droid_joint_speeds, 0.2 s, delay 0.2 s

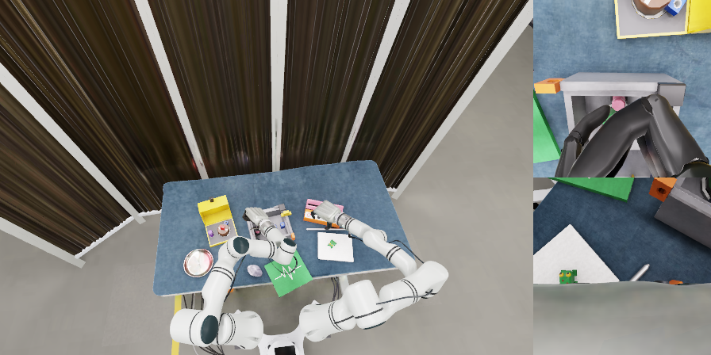R joints 14 -78 62 -94 -76 -13 -47, 413 -236 106, -23 29 -93, 79 61 0, 61, tips -22 88 121, -35 137 137, -30 86 77, -42 85 60, -61 80 54. L joints -104 -114 -32 -59 -35 94 89, 442 73 102, -1 12 -99, 99 15 1, 29, tips 10 93 112, 33 118 141, 31 83 84, 45 84 68, 61 80 58. Camera -95 34 1296, 55 -3 -83, -10 -99 -3

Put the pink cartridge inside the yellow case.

[0.00, 0.00, 0.00, 0.00, 0.00, 0.00, 0.00, 0.35, 0.000, 0.000, 0.000, 0.000, 0.000, 0.000, 0.000, 0.000, 0.000, 0.000, 0.000, 0.000, 0.000, 0.000, 0.000, -0.04, -0.13, 0.00, 0.20, 0.02, -0.08, 0.00, 0.67, 0.000, 0.000, 0.000, 0.000, 0.000, 0.000, 0.000, 0.000, 0.000, 0.000, 0.000, 0.000, 0.000, 0.000, 0.000]
